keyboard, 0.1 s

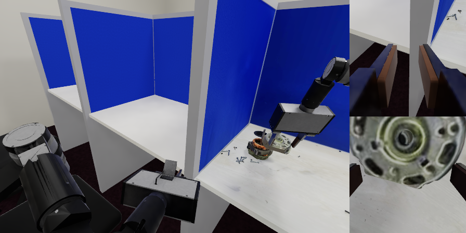R 402 331 513, 4 95 32, 99 0 -12, 73. L 10 333 354, 22 41 89, 97 1 -24, 17. Base. Camera 472, 1 42 91, 100 -3 0

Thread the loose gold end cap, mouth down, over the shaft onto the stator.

R> a4 r6 w8 i1 e1 x40 L> x1
